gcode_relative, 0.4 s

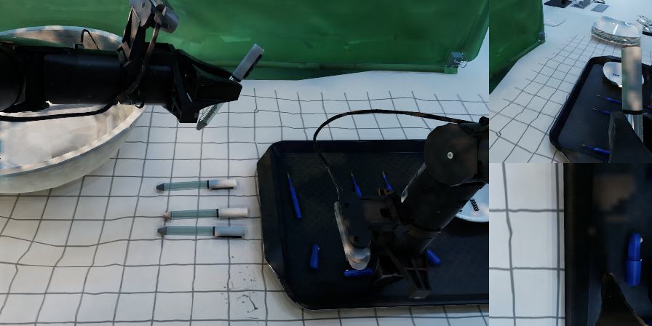R 273 -145 24, -3 15 -99, 100 6 -3, 29. L 411 58 219, 34 -89 -29, -92 -38 9, 13. Camera 9 48 518, 67 -3 -74, -1 -100 3

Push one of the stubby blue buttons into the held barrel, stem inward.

T1 G91 G1 X-0.1 Y0.0 Z-8.3 A0.0 B0.0 C0.0 S27.8
T2 G91 G1 X0.0 Y0.0 Z0.0 A0.0 B0.0 C0.0 S0.0
